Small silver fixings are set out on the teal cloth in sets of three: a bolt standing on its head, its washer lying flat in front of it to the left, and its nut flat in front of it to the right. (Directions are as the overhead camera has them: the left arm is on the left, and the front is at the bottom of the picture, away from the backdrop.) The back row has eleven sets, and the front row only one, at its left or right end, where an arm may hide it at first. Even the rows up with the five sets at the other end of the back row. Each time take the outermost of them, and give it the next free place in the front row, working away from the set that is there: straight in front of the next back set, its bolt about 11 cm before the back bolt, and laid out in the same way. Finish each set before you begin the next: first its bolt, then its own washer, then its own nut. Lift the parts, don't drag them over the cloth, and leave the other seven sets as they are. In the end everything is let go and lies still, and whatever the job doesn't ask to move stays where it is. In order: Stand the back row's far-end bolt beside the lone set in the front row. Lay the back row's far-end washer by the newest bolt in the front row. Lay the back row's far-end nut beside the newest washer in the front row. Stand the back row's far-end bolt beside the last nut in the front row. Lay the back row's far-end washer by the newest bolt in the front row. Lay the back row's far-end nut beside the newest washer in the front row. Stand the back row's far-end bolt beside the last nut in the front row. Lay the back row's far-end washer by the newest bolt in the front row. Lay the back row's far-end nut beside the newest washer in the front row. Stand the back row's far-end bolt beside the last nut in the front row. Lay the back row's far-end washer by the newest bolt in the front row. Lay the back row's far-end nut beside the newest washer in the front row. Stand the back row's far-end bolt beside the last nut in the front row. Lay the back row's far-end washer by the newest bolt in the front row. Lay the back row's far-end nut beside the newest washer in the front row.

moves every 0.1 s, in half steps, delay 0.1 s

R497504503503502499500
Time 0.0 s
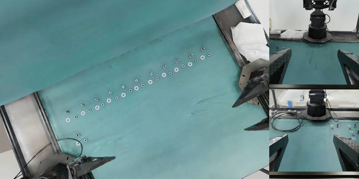C584 R572614244411503455455501589062 L493610212589496545545500410063

R492508508507504499500
R479526528520512494500
R464542548533520488500
R452562575548528480500
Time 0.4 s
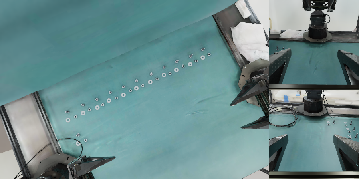C584 R570617246409509459458494591062 L493610212589496545545500410063

R447570592557530475500
R455576609560528467461
R464580617560526463461
R480580620550522456475
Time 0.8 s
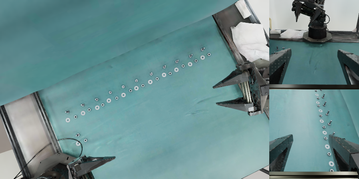C584 R563632263408536482470467590039 L493610212589496545545500410063

R491580620540522452494
R511582616521522448500
R523582613511520446500
R538586604489520445500
